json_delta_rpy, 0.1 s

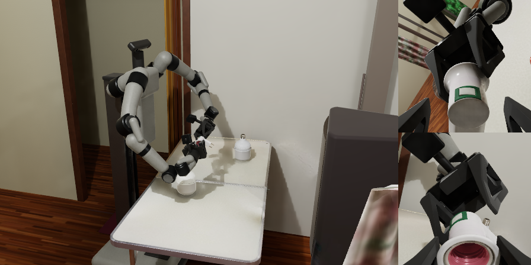R 355 -108 261, -8 96 25, 95 -1 30, 46. L 350 -63 269, 9 -96 -25, -58 15 -80, 60. Camera 922 -1650 914, -32 88 -34, 94 35 0

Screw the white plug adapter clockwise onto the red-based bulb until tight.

{"right": {"grip": 0.00}, "left": {"position": {"x": 0.1, "y": -1.5, "z": -1.3}, "rotation": {"roll": -0.1, "pitch": 0.2, "yaw": 0.0}, "grip": 0.67}}
